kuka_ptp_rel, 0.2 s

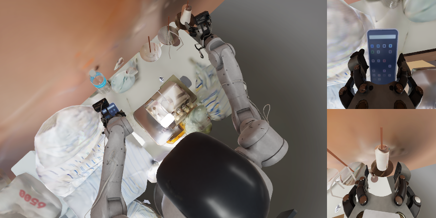R joints -74 -67 114 -89 -69 -7 26, 556 -545 238, 94 -26 -21, -26 -96 0, 74. L joints 38 -75 -31 -82 52 40 -68, 515 52 103, 47 -6 -88, -20 -98 -4, 84. Camera 194 19 1269, 14 -14 -98, -71 -71 0

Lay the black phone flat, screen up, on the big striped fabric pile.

R: GRIP(75.2)
L: PTP_REL {A1 3.82, A2 7.83, A3 -0.19, A4 -12.66, A5 0.35, A6 3.59, A7 -2.69}
L: GRIP(43.3)
